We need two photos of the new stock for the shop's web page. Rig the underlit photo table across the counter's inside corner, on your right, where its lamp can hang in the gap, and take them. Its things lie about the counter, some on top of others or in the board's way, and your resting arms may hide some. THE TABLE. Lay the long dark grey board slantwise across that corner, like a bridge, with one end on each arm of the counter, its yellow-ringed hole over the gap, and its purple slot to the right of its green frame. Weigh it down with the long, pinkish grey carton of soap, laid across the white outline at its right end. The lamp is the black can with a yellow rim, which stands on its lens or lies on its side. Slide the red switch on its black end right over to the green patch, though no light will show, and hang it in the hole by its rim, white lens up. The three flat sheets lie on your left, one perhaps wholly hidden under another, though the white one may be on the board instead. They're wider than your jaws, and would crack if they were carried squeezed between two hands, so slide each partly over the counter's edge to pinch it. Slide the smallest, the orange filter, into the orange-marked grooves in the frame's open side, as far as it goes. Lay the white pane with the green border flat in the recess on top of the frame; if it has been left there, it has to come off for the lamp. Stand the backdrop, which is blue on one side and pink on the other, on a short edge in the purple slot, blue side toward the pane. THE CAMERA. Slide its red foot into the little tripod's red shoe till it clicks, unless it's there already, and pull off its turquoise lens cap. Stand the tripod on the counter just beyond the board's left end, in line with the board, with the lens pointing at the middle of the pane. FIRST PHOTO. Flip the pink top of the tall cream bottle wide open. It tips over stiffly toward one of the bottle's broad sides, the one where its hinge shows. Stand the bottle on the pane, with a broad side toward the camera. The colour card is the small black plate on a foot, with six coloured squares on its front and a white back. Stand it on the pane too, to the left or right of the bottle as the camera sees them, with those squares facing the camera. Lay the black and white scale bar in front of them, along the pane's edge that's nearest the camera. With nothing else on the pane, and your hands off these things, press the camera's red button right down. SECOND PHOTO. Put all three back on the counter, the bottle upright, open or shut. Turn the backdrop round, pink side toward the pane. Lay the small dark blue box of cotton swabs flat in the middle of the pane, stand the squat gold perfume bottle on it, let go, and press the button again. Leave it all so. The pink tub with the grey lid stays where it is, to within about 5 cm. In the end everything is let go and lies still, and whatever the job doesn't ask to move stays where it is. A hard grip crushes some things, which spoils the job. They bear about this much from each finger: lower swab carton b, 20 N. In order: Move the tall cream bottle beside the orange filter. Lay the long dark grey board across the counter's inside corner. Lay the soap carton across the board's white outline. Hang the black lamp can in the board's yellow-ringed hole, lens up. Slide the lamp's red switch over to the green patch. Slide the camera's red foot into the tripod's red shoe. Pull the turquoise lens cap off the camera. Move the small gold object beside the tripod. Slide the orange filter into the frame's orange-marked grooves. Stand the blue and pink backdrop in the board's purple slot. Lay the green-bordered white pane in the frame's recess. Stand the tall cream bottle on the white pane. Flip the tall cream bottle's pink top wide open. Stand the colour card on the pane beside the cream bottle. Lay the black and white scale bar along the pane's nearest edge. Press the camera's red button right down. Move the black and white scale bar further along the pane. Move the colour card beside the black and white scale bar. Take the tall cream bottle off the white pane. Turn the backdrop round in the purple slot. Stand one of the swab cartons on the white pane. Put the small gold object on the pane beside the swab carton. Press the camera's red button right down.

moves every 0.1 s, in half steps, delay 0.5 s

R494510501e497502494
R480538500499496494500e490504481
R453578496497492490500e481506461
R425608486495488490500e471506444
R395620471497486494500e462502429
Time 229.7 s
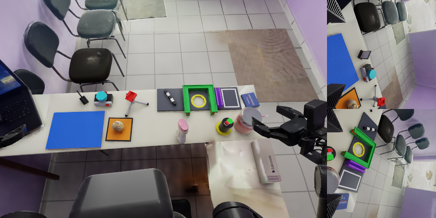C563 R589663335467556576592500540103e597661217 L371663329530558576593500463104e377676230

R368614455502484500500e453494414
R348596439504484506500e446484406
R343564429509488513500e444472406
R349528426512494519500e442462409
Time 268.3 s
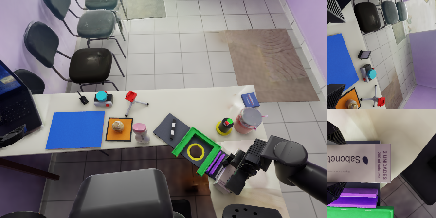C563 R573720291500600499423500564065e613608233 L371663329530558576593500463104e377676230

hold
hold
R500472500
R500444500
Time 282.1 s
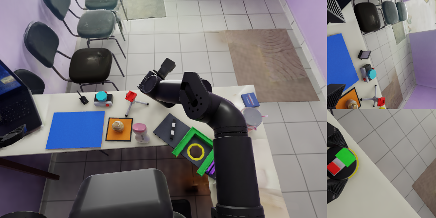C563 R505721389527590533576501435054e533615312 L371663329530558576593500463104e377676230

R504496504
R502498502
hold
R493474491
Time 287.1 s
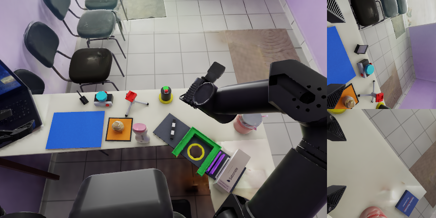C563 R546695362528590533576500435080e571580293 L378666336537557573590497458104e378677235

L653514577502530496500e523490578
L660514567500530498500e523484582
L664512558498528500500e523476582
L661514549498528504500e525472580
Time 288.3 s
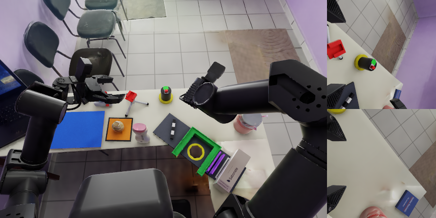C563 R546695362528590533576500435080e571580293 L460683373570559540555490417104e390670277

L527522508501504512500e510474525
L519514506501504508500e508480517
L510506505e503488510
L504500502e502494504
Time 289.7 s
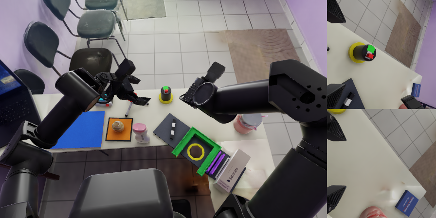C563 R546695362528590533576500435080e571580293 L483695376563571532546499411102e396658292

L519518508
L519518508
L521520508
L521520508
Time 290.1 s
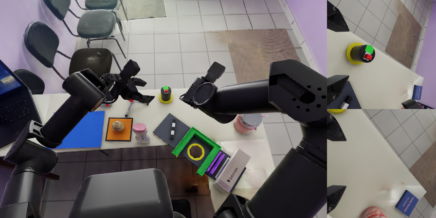C563 R546695362528590533576500435080e571580293 L486699378562571532546500411080e399658293

L521520510
L521520510
L519518508
L519518508
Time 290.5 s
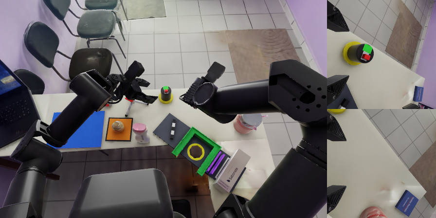C563 R546695362528590533576500435080e571580293 L490703380562571532546500411080e403659294

L519520510500502500500
L521520510
L519520508
L521520508
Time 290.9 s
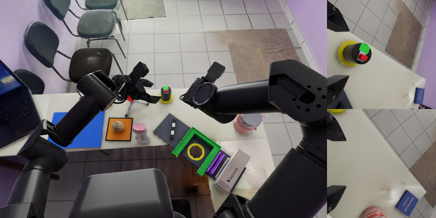C563 R546695362528590533576500435080e571580293 L494707382563571532546499411080e407660295

L519516506
L519516506
L519516508e515490509
L521520508e517488511
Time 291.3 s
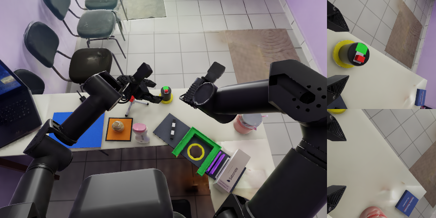C563 R546695362528590533576500435080e571580293 L497711385563571532545500411080e411660296

L515516511
L517516509
L519518508
L519520506
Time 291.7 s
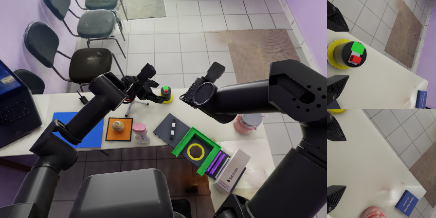C563 R546695362528590533576500435080e571580293 L501715386563571532545499411080e415660297

L514514503
L508506501500502500460
L504500500500502500460
L500500500500500500460
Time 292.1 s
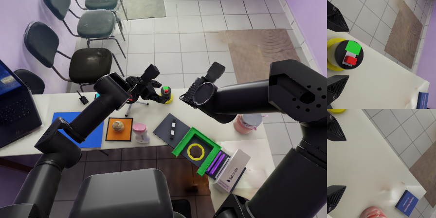C563 R546695362528590533576500435080e571580293 L504718388563571532545500411080e419658298

L500500500500500500460
L502500500500500500460
L500500500500500500460
hold
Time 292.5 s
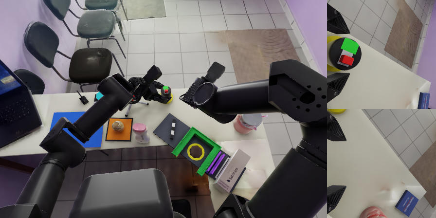C563 R546695362528590533576500435080e571580293 L506721389563571531545499411064e422658299

L500488500
L500476500
L500466502e483480509
L501464506e483478511
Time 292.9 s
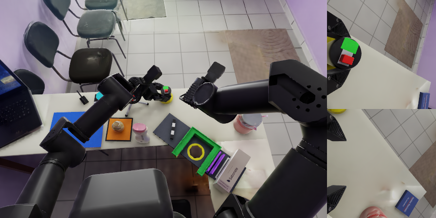C563 R546695362528590533576500435080e571580293 L506721389563571531545499411054e422658299

L495466508
L497466506
L498464504
L499464506
L499476506
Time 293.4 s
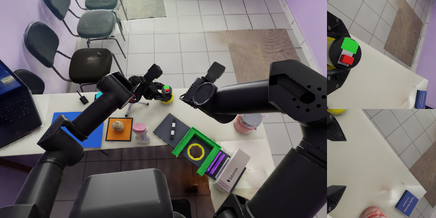C563 R546695362528590533576500435080e571580293 L507717388563571530545498411054e421656299

L499488506
L498494504
L498494502
L498494502
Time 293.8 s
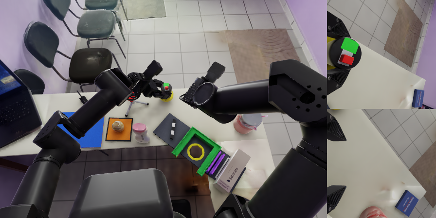C563 R546695362528590533576500435080e571580293 L506712388563572530544499410054e419654301

L498494504
L500496504
hold
hold
hold
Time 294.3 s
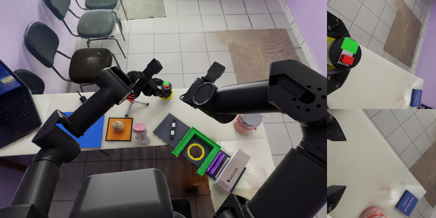C563 R546695362528590533576500435080e571580293 L506710388563571531544499410054e419653301

hold
L500494496502502496490e490502499
L499478486501506490490e467502495
L491460469500510482490e437502487
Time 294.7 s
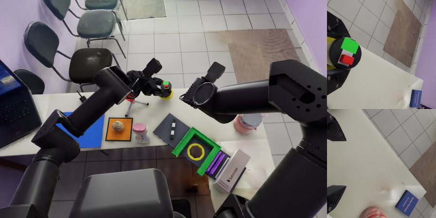C563 R546695362528590533576500435080e571580293 L506710389563571531545500411054e418653301

L483444445502514474490e410502478
L475430424501516468490e389498467
L465426401495516466490e380492456
L460420383493516464490e379484446
L457418375491514465490e384478438
L455426377485512469490e398476434
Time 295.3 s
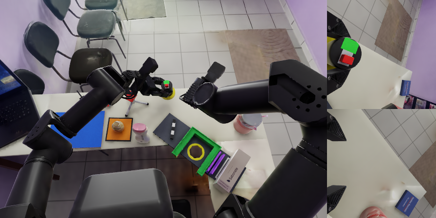C563 R546695362528590533576500435080e571580293 L507701384573563528539495408054e410653299

L459436391486508473490e419476439
L467450417488506481490e437478449
L477476448491502491490e463486467
L490492479e485494485
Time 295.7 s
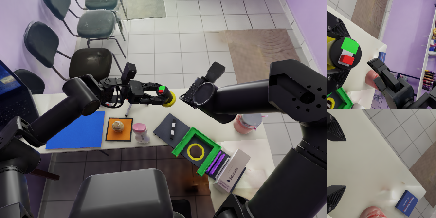C563 R546695362528590533576500435080e571580293 L503682362590540516524483404054e388650291

L497504492
L500506498
L500504498
L500504498
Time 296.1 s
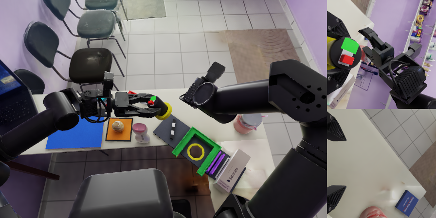C563 R546695362528590533576500435080e571580293 L497668343597524508514471405054e372646280

hold
hold
hold
L507498483493502493490e499508494
L523492442478506478490e496526480
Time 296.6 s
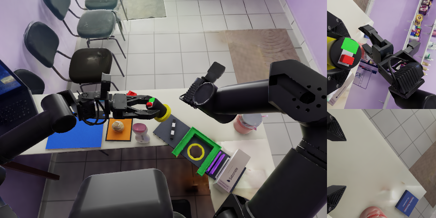C563 R546695362528590533576500435080e571580293 L496668341597523507514471406054e371645279

L537482396460508459490e495544460
L536470375443506445490e491558441
L518464382431500440490e490562427
L500464410427494442490e489556419
L485474441430488450490e491544420
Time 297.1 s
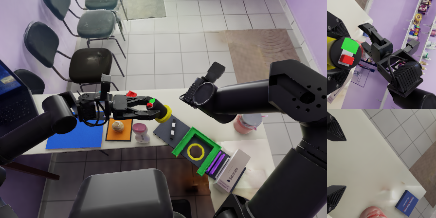C563 R546695362528590533576500435080e571580293 L497667339598519506512466407054e370647277

L479488466441488463490e492532432
L486500479462492479490e494518456
L495502490485498491490e498508482
L499500492
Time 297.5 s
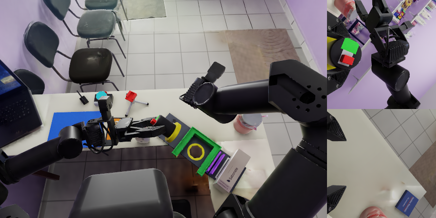C563 R546695362528590533576500435080e571580293 L503658318598480506490431429054e369657267

L502500496
L502498496
L502498496
L502498496
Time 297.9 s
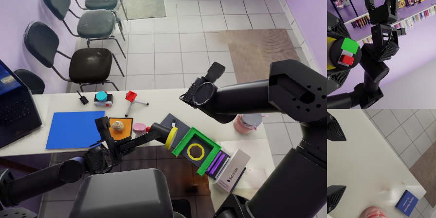C563 R546695362528590533576500435080e571580293 L499655312590463523476414455054e368663255

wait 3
L503504506500496498490e508510497
L510518521497490490490e528536494
L519540539490480481490e555568485
L528560546486470475490e582590469
L535576535482466473490e604598449
L540588521478464474490e619592432
L539588507476464478490e624578421
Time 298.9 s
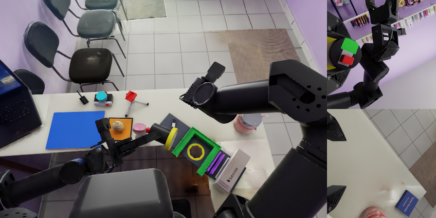C563 R546695362528590533576500435080e571580293 L500655313589461525475414455054e370665254

L538576493478466482490e616556422
L529558487483472487490e595536434
L523536486489484493490e561518457
L509516493494494497490e527506482
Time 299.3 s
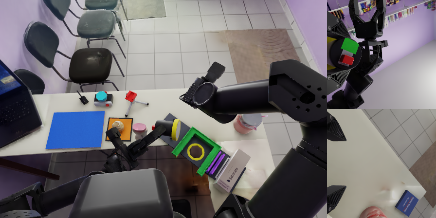C563 R546695362528590533576500435080e571580293 L504667322573450547471415455054e386681248

L502504498
hold
hold
hold
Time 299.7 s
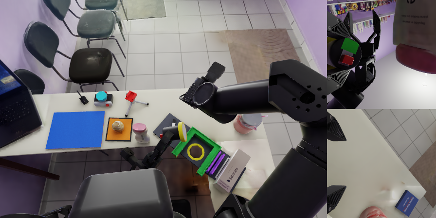C563 R546695362528590533576500435080e571580293 L510680321555450567471413459054e406692235

R506500497498502502500e504500498
R519504486494510504500e511500493
R536508473491522507500e521502488
R549510460487532511500e531502481
R556514445481540516500e540504475
R557516433478548520500e548506470
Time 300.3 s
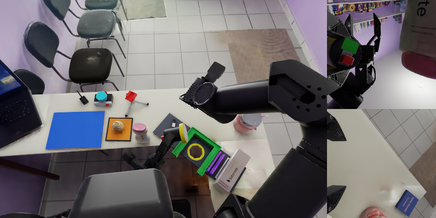C563 R546695362527590533576500435080e572580293 L511682321553451569471413460054e409692233

R546516422476554526500e551510464
R529516413474556530500e555512457
R510512411471558537500e556518455
R489506413470560543500e558524451
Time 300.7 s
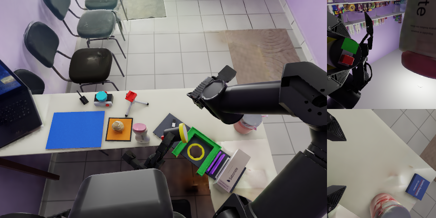C563 R554697354526595520563499423080e577580290 L511682321553451569471413460054e409692233

R469498422472560547500e558528449
R448488432472558551500e554532449
R437474447472554553500e550536450
R431462466473552555500e544540452
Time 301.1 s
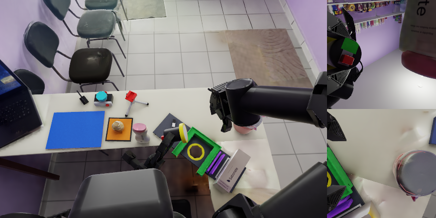C563 R561701336508599493529491405080e587582282 L511682321553451569471413460054e409692233

R428452482477548556500e540542454
R433444496481544556500e534544455
R442440507482540552500e529542459
R455440514484534548500e523540468
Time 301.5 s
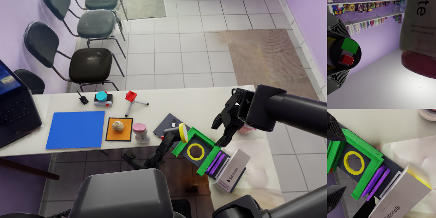C563 R552700319466591476492472404080e598588272 L511682321553451569471413460054e409692233

R465444517487528541500e518536472
R477452518491522533500e514530479
R485462515494516525500e509522485
R493478513497508514500e505514494
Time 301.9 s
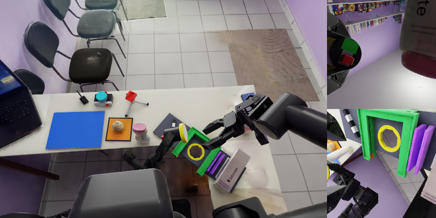C563 R537689315426564481477449417080e606597263 L511682321553451569471413460054e409692233

R499492506499502506500e502506500
hold
hold
hold
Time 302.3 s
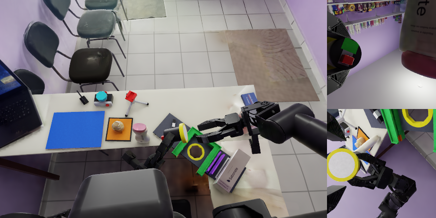C563 R530678318408539492479435427080e610603258 L511682321553451569471413460054e409692233

hold
R478506502500500500520
R462510501500498498520
R459514495498496496516
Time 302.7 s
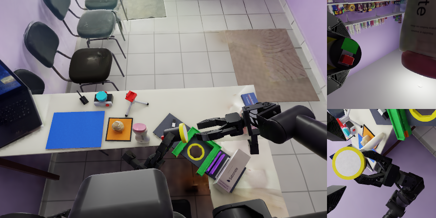C563 R529676319407535494480434428080e610605257 L511682321553451569471413460054e409692233

R465512495498496498507
R475510494
R481510494
R484508495
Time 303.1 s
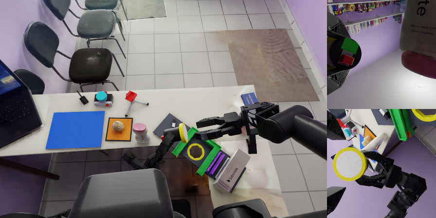C563 R527676320406535494480434428088e610605259 L511682321553451569471413460054e409692233

R484506495
R486506497
R488504497
R488504495
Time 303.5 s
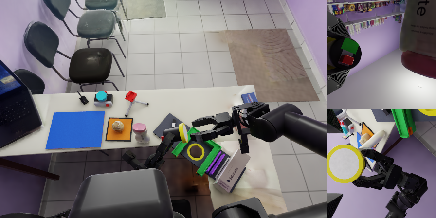C563 R521678320407536493480434428101e608603263 L511682321553451569471413460054e409692233

R488504495
R490504497
R494502499500498498460
R496502498500498498460
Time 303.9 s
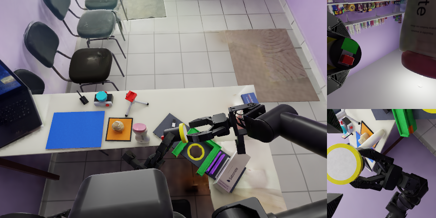C563 R518679320407536492480433428101e607602265 L511682321553451569471413460054e409692233

R498502498500500500460
R500502498500500500460
R500502498500500500460
R500502498500500500460
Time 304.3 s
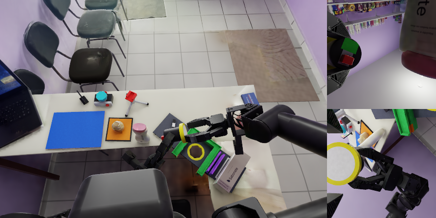C563 R516680320407536492480433428099e606602266 L511682321553451569471413460054e409692233

R500500498500500500460
hold
hold
hold
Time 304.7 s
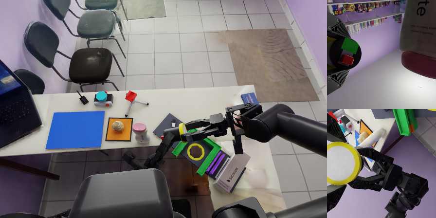C563 R516680320407536492480434428076e606602266 L511682321553451569471413460054e409692233

hold
L500500500500500500519
L500500500500500500519
L500500500500500500516
L500502502500500500507
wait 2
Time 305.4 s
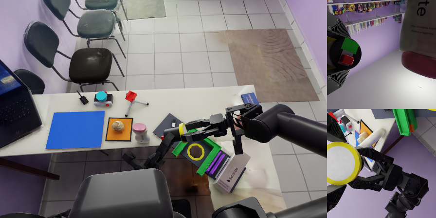C563 R516680319407536492480434428076e606602266 L511682321553451569471413461054e409692233

hold
hold
L490506499
L478510498
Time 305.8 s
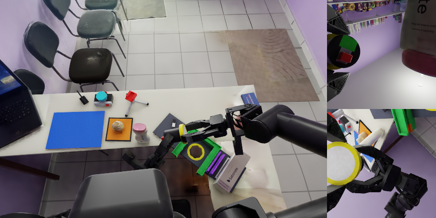C563 R516681319407537492480433428076e606602266 L511681320553450568470413460071e408692233

L472514498
L472514496
L471512494
L482508496
L490514499
L490518501
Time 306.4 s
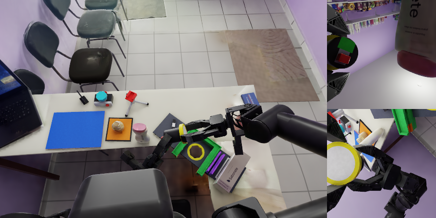C563 R516680319407536492480433428076e606602266 L508682321553450568470413460071e407692233

L490524503
L490520501
L492518501
L496514504
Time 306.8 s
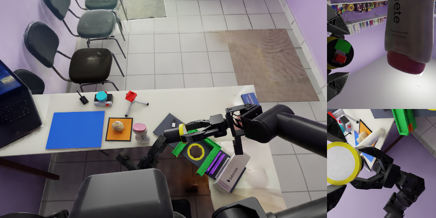C563 R516680319407536492480433428076e606602266 L504684320553450568470413460071e404691232

L499514508
L501512512
L503508510
L503506508
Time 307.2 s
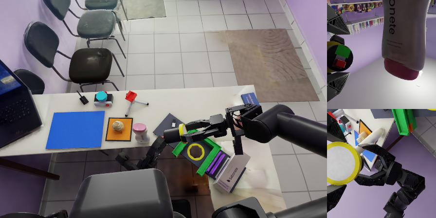C563 R516680319407536492480433428076e606602266 L503687320553450568470413460071e403691232

L501506508
L501506508
L501506508
L501506508
